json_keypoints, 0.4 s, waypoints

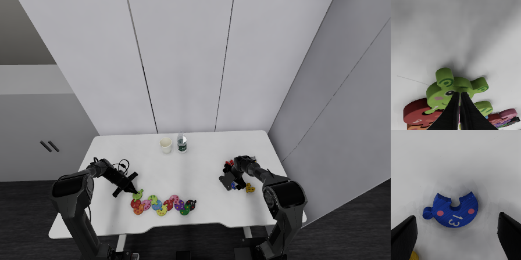R 329 -240 44, 9 4 -100, 85 51 9, 76. L 303 268 27, -19 -51 -84, 67 -69 27, 0. Camera -81 -15 880, 69 -4 -72, -5 -100 1
{"right": {"points": [317.9, -244.2, 163.2, 287.8, -264.3, 39.2, 369.4, -215.3, 48.3]}, "left": {"points": [325.7, 329.4, 127.1, 309.8, 261.1, 29.2, 296.3, 274.9, 23.8]}}

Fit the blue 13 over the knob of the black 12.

{"right": {"points": [328.5, -246.8, 130.8, 288.1, -272.0, 10.6, 369.5, -220.3, 11.1]}, "left": {"points": [324.5, 329.0, 124.2, 308.0, 262.2, 25.4, 294.6, 276.1, 20.2]}}
